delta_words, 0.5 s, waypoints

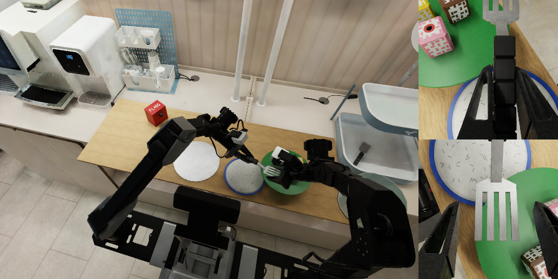R 231 706 363, -47 76 44, 57 -11 81, 57. L 154 722 421, 77 41 -49, -58 11 -81, 16. Camera 904, 0 82 58, 100 0 0

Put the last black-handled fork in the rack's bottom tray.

R left 4 down 10 away 4 tipnear 1 cw 1 open 1 L right 0 close 16
